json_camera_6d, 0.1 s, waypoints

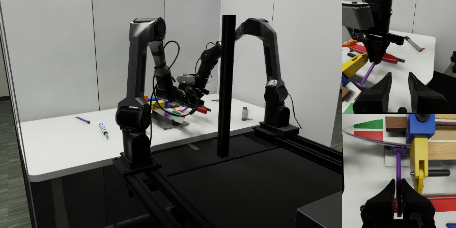R 99 -51 1388, -34 93 14, -48 -31 82, 8. L 107 -46 1273, 56 15 82, 80 18 -58, 27. Camera 453, -1 -96 -29
{"right": {"position": [0.099, -0.051, 1.388], "rotation": [-0.805, -0.213, -0.554, -0.483, -0.307, 0.820], "gripper": 0.008}, "left": {"position": [0.107, -0.046, 1.273], "rotation": [0.230, -0.973, 0.020, 0.798, 0.177, -0.576], "gripper": 0.027}}

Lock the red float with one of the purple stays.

{"right": {"position": [0.103, -0.052, 1.393], "rotation": [-0.756, -0.193, -0.626, -0.537, -0.365, 0.761], "gripper": 0.000}, "left": {"position": [0.107, -0.045, 1.272], "rotation": [0.233, -0.972, 0.021, 0.795, 0.178, -0.580], "gripper": 0.028}}
